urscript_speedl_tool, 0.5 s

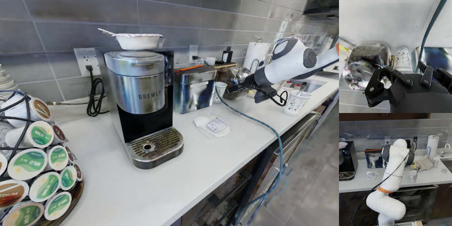R 356 273 734, -37 61 70, -88 2 -48, 88. Camera 370, 0 50 87, 100 -1 0

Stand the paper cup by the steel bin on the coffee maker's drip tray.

speedl(in_tool([-0.045, 0.001, 0.078, 0.00, -0.01, 0.00]), a=5)
rq_move(0)
